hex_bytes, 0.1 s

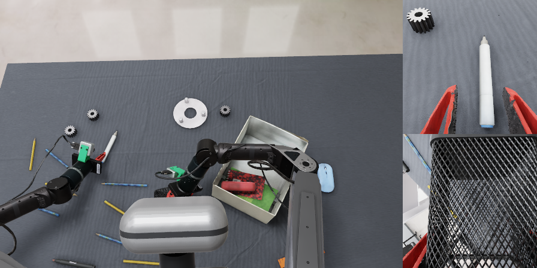R -86 1108 269, -43 78 -45, 70 61 37, 75. L -387 1154 467, 26 57 78, 95 0 -31, 39. Camera 1208, 0 90 43, 100 0 0

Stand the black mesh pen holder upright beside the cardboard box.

81F80B7EE8487B99D3A008008008008008008008FA
